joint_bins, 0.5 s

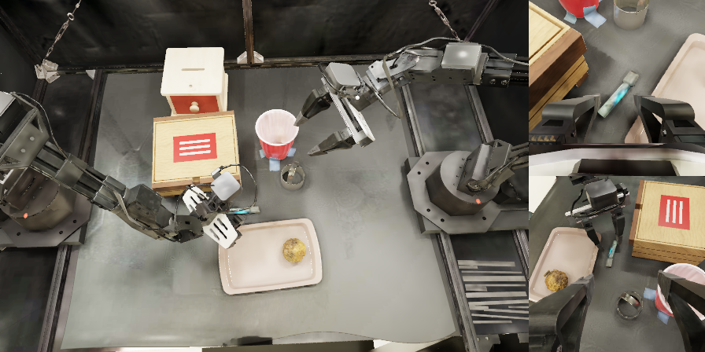R joints -30 -24 46 65 43 -87, 46 -114 222, -26 79 -56, 95 31 -1, 62. L joints -21 19 32 71 38 -119, -28 37 26, 42 -52 -74, -77 -64 2, 40. Camera -319 -28 818, 43 0 -90, -3 -100 -1

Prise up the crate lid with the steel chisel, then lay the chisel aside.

128 128 128 128 128 128 255 129 134 127 135 126 120 164
